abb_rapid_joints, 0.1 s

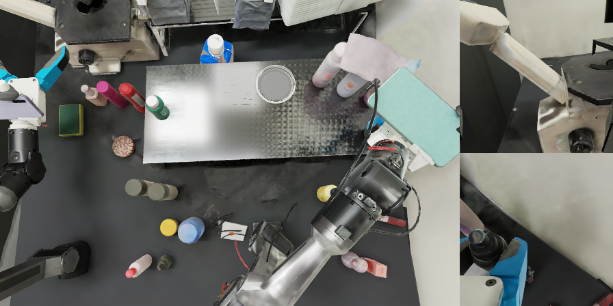R joints -46 64 -66 -4 48 143, 244 -562 237, 42 -57 -71, -81 -59 0, 44. L joints 1 88 -36 -2 -50 147, 538 275 207, 100 2 -1, 1 -99 -13, 157. Camera 120 -193 855, 15 0 -99, -10 -100 -1
T_ROB_R: MoveAbsJ [-46.3,64.1,-65.9,-3.7,48.2,143.3], vmax, fine, tool0;
T_ROB_R: g_MoveTo 44.0;
T_ROB_L: MoveAbsJ [0.9,88.3,-36.5,-2.3,-50.0,146.9], vmax, fine, tool0;
T_ROB_L: g_MoveTo 156.6;

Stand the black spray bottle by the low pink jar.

T_ROB_R: MoveAbsJ [-46.4,64.5,-67.0,-3.4,48.1,143.1], vmax, fine, tool0;
T_ROB_R: g_MoveTo 35.3;
